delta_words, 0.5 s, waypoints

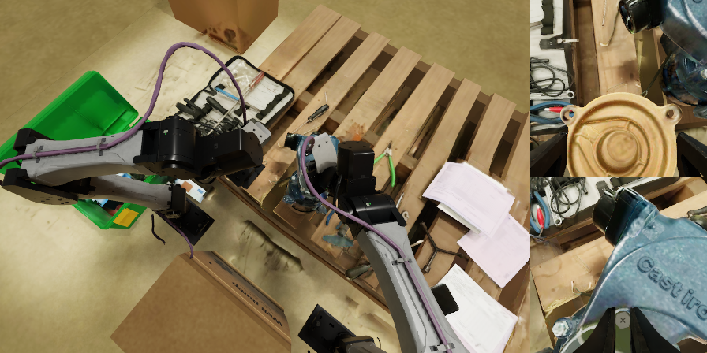R 122 569 225, -30 72 63, 90 0 43, 9. L -41 520 224, 38 83 41, 71 3 -71, 70. Camera 768, 0 95 32, 100 0 0

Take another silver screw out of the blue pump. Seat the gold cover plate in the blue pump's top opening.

R up 22 tipaway 0 close 9 L right 5 up 7 near 3 tipnear 1 cw 1 tipright 1 close 10
